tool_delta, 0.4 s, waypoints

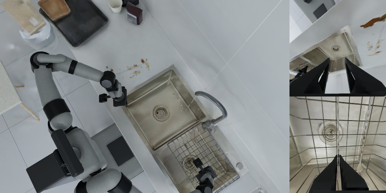R 345 1458 -75, 2 98 21, 84 -14 53, 6. L -116 1248 311, 21 98 1, -6 0 100, 42. Camera 1567, 0 97 26, 100 0 0

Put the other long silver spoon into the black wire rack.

R500500500500500500517 L500500500500500500502
